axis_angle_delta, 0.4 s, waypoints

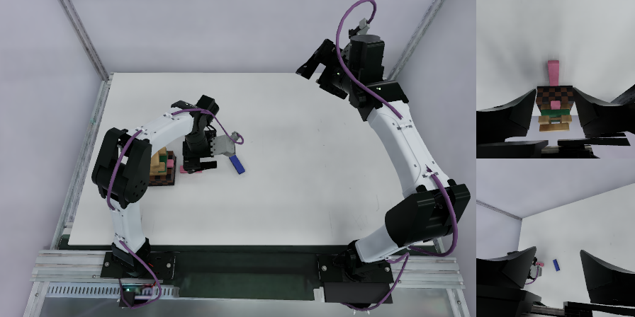R 444 -175 327, 84 29 -46, 0 -85 -53, 92. L 322 177 64, 1 -6 -100, -100 -9 0, 77. Camera -157 15 945, 49 1 -87, 2 -100 -1

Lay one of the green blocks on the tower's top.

right position: 0.0 0.0 0.0; rotation: 0.28 -0.93 0.22 0.1
left position: -0.3 3.0 2.8; rotation: 0.94 0.04 -0.33 4.3; gripper: 9.2
